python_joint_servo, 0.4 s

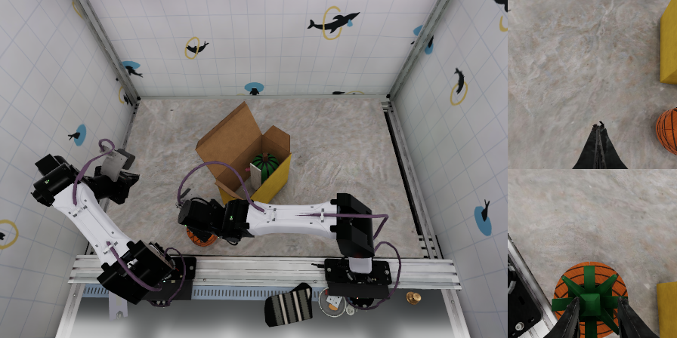R joints 84 108 90 -35 19 22, 119 177 172, 39 52 -76, 81 -59 2, 27. L joints 47 62 69 -86 44 72, 198 351 262, 61 -35 -71, -49 -87 1, 0. Camera -165 -14 946, 50 4 -87, 2 -100 -3
right.servo_j([1.469, 1.888, 1.572, -0.613, 0.325, 0.376])
right.gripper.move(0.027)
left.servo_j([0.814, 1.081, 1.211, -1.501, 0.761, 1.260])
left.gripper.move(0.000)

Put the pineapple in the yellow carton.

right.servo_j([1.466, 1.914, 1.586, -0.581, 0.310, 0.359])
left.servo_j([0.814, 1.082, 1.211, -1.501, 0.757, 1.260])
